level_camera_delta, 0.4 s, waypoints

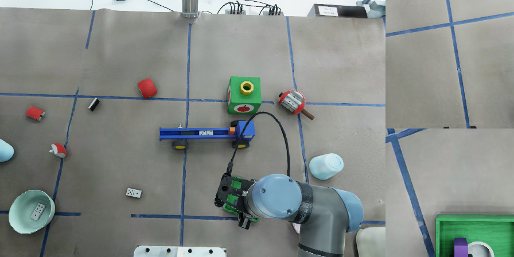R 160 768 44, 1 100 0, 34 0 94, 16. L -839 582 242, -3 100 -4, 99 2 -17, 26. Camera 807, 1 94 35, 100 -1 0

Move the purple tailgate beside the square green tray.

R524441521500499500484 L500500500500500500501
